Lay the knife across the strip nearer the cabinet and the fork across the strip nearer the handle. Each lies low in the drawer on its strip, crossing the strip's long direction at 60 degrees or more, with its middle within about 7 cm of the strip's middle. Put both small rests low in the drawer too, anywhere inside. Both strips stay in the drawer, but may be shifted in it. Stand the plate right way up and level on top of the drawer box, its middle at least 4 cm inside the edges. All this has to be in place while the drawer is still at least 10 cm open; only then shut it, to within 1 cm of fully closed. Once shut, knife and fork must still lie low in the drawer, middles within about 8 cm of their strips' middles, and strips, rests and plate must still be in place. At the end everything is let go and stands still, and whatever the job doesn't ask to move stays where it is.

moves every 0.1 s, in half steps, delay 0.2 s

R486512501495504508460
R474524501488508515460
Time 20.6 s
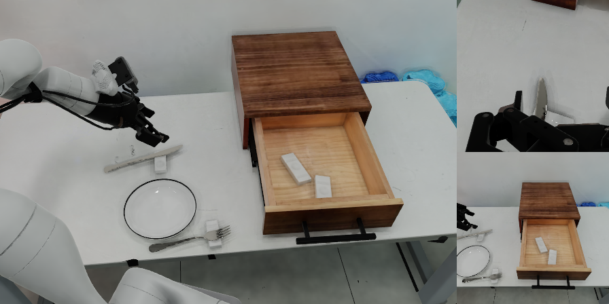C548 R454678433552576539548512413088e401569324

R451546505479514528465
R435562508472518537485
R431568509472516541495
R433568505472514539500
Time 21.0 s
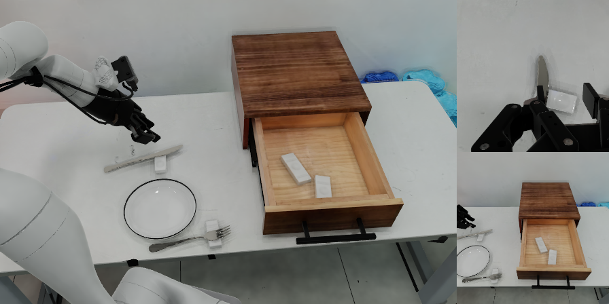C548 R445685433540588523537507408042e410566337

R451550503479510530500
R468536503486508521500
R486518501493504509500
R496506502
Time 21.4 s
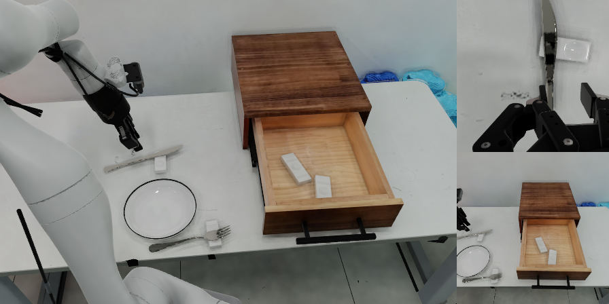C548 R435694434523597508530501405041e423565354

hold
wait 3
R500518502
R502536504
R502556502
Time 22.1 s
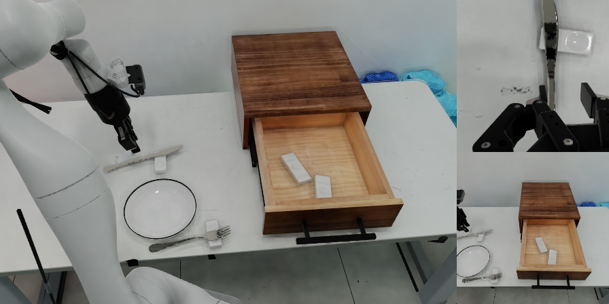C548 R434696434520598506529500404041e425566358

R502566502498502500500
R500560498
R500552496
R500542498
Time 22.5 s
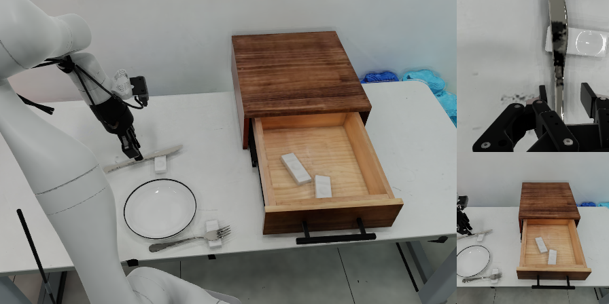C548 R434706436520598506528500404041e424569362

R500536498
R500520498500500500460
R500508496500500500460
R501504494498500500473
